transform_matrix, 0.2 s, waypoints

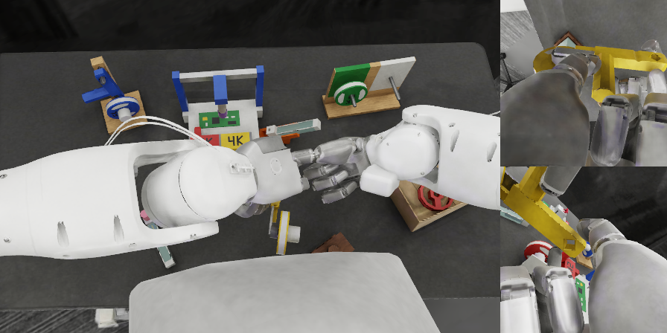R 413 -31 187, -27 96 3, -8 -6 100, 33, tips -41 -72 200, -38 -112 197, -16 -72 106, 1 -77 95, 21 -84 84. L 356 -15 215, 15 0 -99, 59 -80 9, 18, tips -42 81 195, -41 108 195, -17 71 106, 1 78 96, 18 81 87. Camera 158 26 840, 37 0 -93, -1 -100 0
right matrix: -0.960 -0.076 -0.270 0.413 -0.266 -0.056 0.962 -0.031 -0.088 0.996 0.034 0.187; gripper: 0.033; thumb: -0.041 -0.072 0.200; index: -0.038 -0.112 0.197; middle: -0.016 -0.072 0.106; ring: 0.001 -0.077 0.095; little: 0.021 -0.084 0.084
left matrix: 0.796 0.587 0.150 0.356 0.594 -0.805 -0.002 -0.015 0.119 0.091 -0.989 0.215; gripper: 0.018; thumb: -0.042 0.081 0.195; index: -0.041 0.108 0.195; middle: -0.017 0.071 0.106; ring: 0.001 0.078 0.096; little: 0.018 0.081 0.087

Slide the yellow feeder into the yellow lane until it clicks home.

right matrix: -0.960 -0.076 -0.269 0.419 -0.265 -0.056 0.963 -0.051 -0.088 0.996 0.034 0.187; gripper: 0.035; thumb: -0.041 -0.073 0.200; index: -0.037 -0.111 0.197
left matrix: 0.794 0.588 0.153 0.355 0.595 -0.804 -0.002 -0.015 0.122 0.093 -0.988 0.215; gripper: 0.007
